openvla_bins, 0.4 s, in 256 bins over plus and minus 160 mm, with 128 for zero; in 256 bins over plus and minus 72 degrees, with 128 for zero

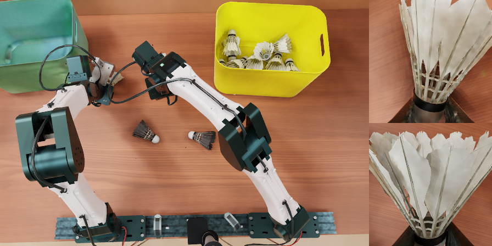R -66 -105 918, -8 6 100, 96 -28 9, 21. L -270 -112 981, 7 -15 99, 95 32 -2, 22. Camera 908, -1 -32 -95

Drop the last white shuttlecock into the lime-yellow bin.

132 125 122 128 129 129 56 141 116 70 128 129 132 55
